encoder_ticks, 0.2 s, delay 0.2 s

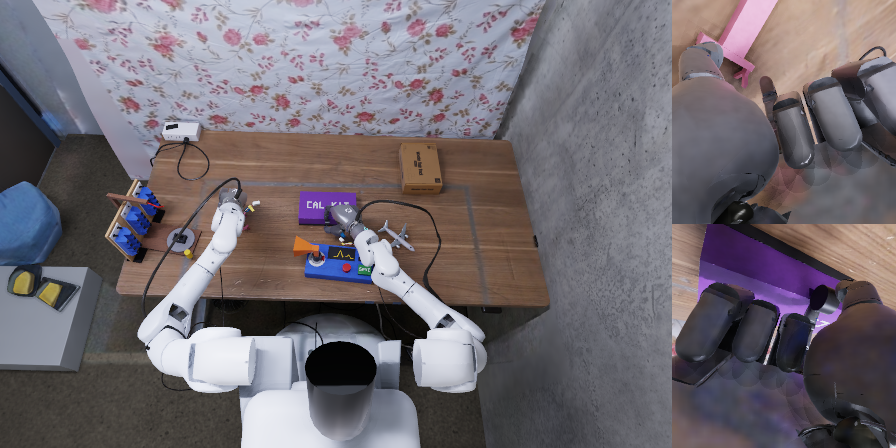R joints -42 -31 -46 -107 -44 -24 15, 557 24 61, 17 34 -93, -99 5 -16, 23, tips -56 -148 228, -56 -180 230, -21 -142 134, -1 -145 130, 17 -145 120. L joints 42 46 28 -103 65 22 -46, 579 339 58, -11 40 -91, 96 29 1, 45, tips -80 140 216, -80 198 217, -35 150 115, -16 152 116, 7 158 114. Camera -142 16 1306, 49 -2 -87, 0 -100 2
1570,1690,1526,831,1553,1771,2215,23,-56,-148,228,-56,-180,230,-21,-142,134,-1,-145,130,17,-145,120,2525,2572,2367,876,2788,2295,1524,45,-80,140,216,-80,198,217,-35,150,115,-16,152,116,7,158,114

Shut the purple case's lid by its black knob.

1571,1691,1526,829,1553,1770,2218,41,-58,-144,229,-57,-182,231,-21,-142,134,-1,-145,130,17,-146,120,2525,2572,2367,876,2788,2295,1524,44,-81,139,216,-80,198,217,-35,150,115,-16,152,116,7,158,113
